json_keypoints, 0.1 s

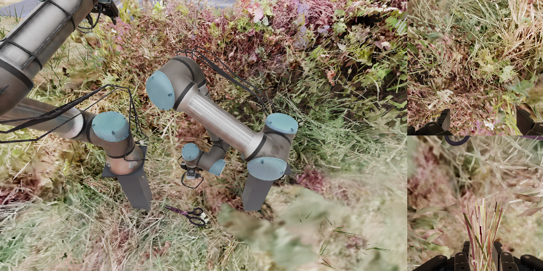R 116 15 428, 34 -5 -94, 17 99 1, 34. L 371 374 1103, 50 1 -87, -1 100 0, 88. Camera -562 2 1429, 68 -3 -73, -3 -100 2
{"right": {"points": [75.8, 21.4, 540.8, 112.0, -11.2, 427.9, 120.9, 41.6, 428.2]}, "left": {"points": [310.8, 373.1, 1206.9, 370.1, 428.0, 1103.2, 371.4, 320.5, 1102.7]}}

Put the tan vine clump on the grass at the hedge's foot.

{"right": {"points": [73.8, 19.4, 479.0, 112.8, 3.2, 366.2, 116.2, 23.2, 366.3]}}
